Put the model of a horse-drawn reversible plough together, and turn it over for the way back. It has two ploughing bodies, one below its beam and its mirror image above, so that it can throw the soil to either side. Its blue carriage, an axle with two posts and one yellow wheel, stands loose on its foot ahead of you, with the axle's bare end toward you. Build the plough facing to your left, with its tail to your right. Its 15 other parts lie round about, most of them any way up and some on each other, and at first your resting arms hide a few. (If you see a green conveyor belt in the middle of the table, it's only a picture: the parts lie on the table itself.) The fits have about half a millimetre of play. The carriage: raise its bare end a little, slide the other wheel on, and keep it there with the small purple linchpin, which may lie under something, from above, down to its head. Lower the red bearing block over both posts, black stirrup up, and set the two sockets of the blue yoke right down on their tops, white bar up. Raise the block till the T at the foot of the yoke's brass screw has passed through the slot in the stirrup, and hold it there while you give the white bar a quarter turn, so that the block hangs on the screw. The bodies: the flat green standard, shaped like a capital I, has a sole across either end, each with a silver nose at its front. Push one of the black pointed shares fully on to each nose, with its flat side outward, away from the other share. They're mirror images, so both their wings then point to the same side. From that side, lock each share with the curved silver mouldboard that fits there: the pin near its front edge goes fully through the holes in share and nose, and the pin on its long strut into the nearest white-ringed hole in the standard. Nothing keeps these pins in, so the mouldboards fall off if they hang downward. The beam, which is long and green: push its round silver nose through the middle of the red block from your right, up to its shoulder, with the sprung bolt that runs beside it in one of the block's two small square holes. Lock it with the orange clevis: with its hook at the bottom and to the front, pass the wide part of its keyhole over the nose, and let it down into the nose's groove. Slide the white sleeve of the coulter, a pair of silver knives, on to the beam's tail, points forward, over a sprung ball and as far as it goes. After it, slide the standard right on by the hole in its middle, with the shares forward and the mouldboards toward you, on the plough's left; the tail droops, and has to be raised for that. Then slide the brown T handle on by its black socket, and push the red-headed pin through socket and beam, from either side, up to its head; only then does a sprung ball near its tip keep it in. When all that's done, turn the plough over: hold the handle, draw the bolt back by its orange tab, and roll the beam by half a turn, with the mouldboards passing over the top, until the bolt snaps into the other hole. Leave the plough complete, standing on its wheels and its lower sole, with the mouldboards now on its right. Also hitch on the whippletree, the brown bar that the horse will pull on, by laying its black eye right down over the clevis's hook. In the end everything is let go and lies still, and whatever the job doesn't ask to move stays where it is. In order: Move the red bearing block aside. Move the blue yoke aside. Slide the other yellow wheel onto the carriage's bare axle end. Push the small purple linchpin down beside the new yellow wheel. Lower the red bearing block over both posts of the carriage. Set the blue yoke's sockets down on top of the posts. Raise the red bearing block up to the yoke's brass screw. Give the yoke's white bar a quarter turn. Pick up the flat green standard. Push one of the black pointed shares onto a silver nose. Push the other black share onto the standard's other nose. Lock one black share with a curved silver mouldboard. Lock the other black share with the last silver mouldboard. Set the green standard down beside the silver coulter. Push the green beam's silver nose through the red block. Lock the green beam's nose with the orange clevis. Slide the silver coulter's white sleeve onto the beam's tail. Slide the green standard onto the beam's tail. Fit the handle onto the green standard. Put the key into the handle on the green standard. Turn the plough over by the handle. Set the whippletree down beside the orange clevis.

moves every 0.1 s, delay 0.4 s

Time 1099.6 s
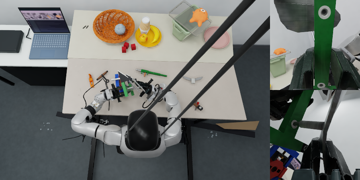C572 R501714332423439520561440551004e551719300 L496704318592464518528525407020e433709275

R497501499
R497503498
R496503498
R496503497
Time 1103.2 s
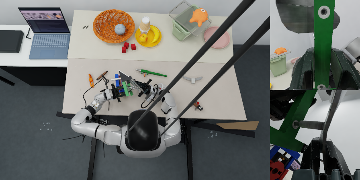C572 R500715332424438520562440551004e547721300 L496704318591464519529525408020e433709275

R498502499
R500503499
R502505500
R502504499
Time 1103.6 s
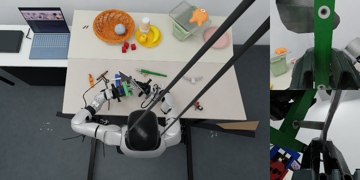C572 R500715332424438520562440551004e547721300 L496704318591464519529525408020e433709275

R501502498
R500500498
R499499498
R499498499
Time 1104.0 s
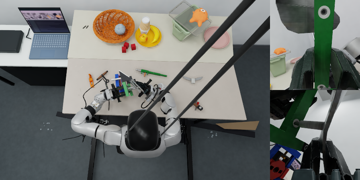C572 R500716331424439520562440551004e547721299 L496704318592464518528525407020e433709275

R499498500
R498499501
R498499500
hold
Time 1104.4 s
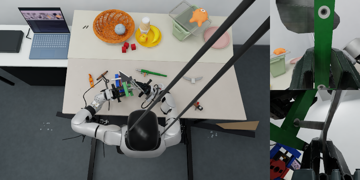C572 R500716331424438519562440551004e547722299 L496704317592464518528525407020e433709275

hold
hold
hold
R500501501
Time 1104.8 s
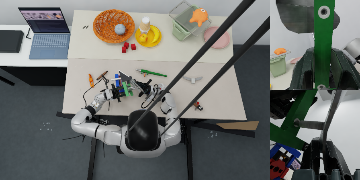C572 R500716331423439519561440551004e547721299 L496704318591464518528525407020e433709275

R500500500499499500496
hold
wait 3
R500501500
R501503501
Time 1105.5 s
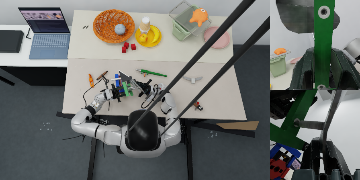C572 R500716331423439520561440552004e547721299 L496704318591464518528525407020e433709275

R500502501
hold
R500501500
R499500500
hold
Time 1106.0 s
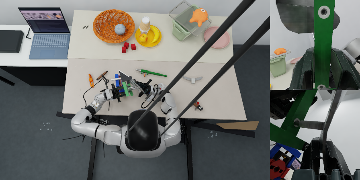C572 R500716331423439520561440551004e547721299 L496704318591464518528525407020e433709275

hold
hold
hold
R502498501499500501497
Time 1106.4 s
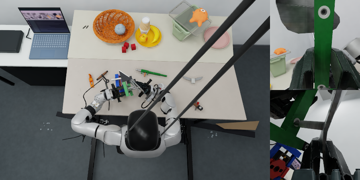C572 R500716332423439520561440551004e547721299 L496704318591464518528525407020e433709275

R505496501
R507495502499501501497
R510493503
R509494505499502502497
R508497506498503502497
R505498505499502502497
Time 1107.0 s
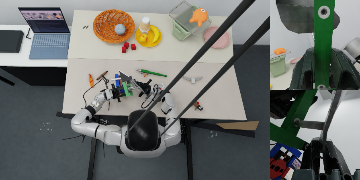C572 R500716331423439520561440552004e547721299 L496704318592464518528525407020e433709275

R506497506499502503497
R504498504
R504498503
R504498503
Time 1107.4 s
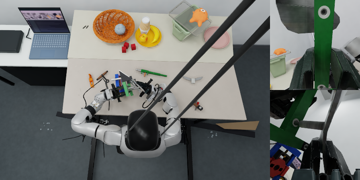C572 R501715332422440519560439552004e549721300 L496704318592464518528526407020e433709275

R505497504
R504498503
R503498502
R502499502
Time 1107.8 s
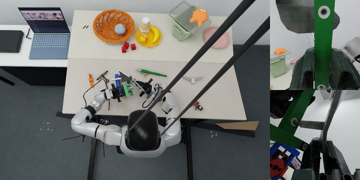C572 R501715332422440520560439551004e548720300 L496704318592464518528526407020e433709275

R502499501
hold
hold
hold
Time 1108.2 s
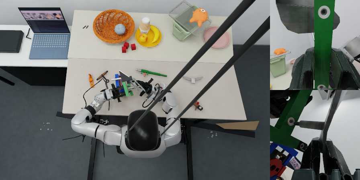C572 R502715333423439521562440551004e548720300 L496704318592464518528525407020e433709275

hold
R497501498498499503496
R498501498498500503496
R498501499498500503497
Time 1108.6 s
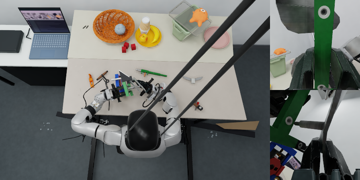C572 R502715333424439521562440550004e548720300 L496704318592464518528525407020e433709275

hold
hold
hold
hold
hold
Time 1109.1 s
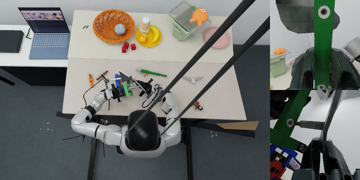C572 R502714332425438522563442552004e548721300 L496704318592464518528525407020e433709275

hold
hold
hold
hold
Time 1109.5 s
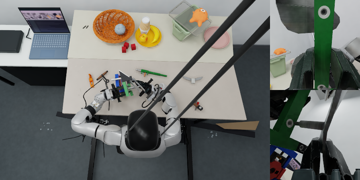C572 R501714333425437522564443552004e548721299 L496704318592464518528525407020e433709275

R503496498498502497497 L499497500498503497490
R505493496496505494497 L498494499497505493490
R509485497495509494497e560494482 L497491499496507490490
R503486499492511492497 L497491500496507490490
R496493500490509493497 L497492500497506491490
R496496501492508493497 L497493500497505492490
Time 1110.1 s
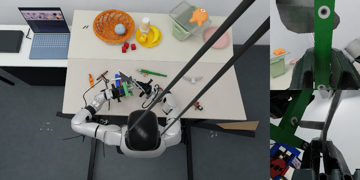C572 R502715331423440522561440552004e551721298 L496704317591462516527524407020e433710275

R497497502494508493497 L498493500498504493490
R500496503495509492497 L498493500498504494490
R499496502496508493497 L498494499498505494490
R500495502497508493497 L498494499497505493490
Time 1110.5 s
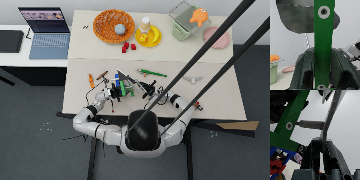C572 R504710329421448531560439552004e569718293 L495701316587452511522517404020e434712276

R499497503498506495497 L499495500498504495490
R500499505499505496497 L500497500499502498490
R499501505500504497497
R501502506501504497497
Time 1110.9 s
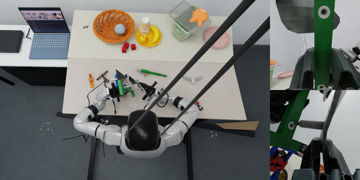C572 R504709328419455538559438552004e574714291 L494699316584446508518513403020e434713277

R501502506501504497497
R501502506501504497497
R501501505501503498497
R500499503
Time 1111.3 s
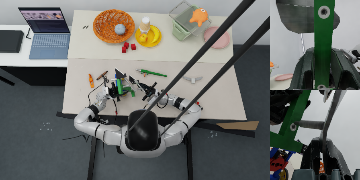C572 R504708327419457540559438552004e576712290 L494698316582444508517511402020e435713277

R500499502
hold
hold
hold
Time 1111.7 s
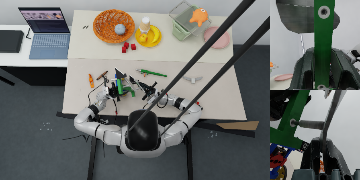C572 R504709328419459542559437550004e576712290 L494698316582444507517511402020e435713277

hold
R498500500
R496501500499501501497
R497501500
